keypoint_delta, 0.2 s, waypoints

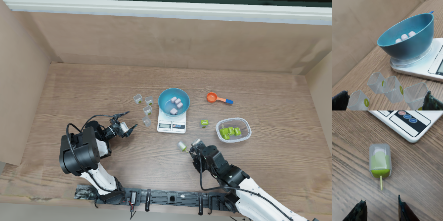R 126 832 205, -44 72 54, 77 -1 64, 27. L -175 804 366, 77 9 63, 52 48 -71, 68. Camera 928, 0 89 46, 100 0 0

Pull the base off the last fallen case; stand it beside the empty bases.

R500500500497500497504500503 L501497505504498491501496500
